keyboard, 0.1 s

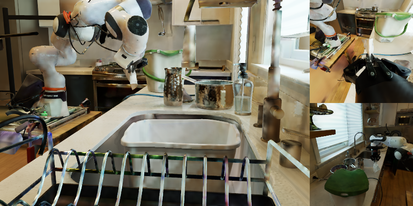R -106 99 1316, -14 49 86, 99 0 17, 9. Camera 252, 0 19 98, 100 0 0

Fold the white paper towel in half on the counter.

> f1 s1 k3 l1 x9
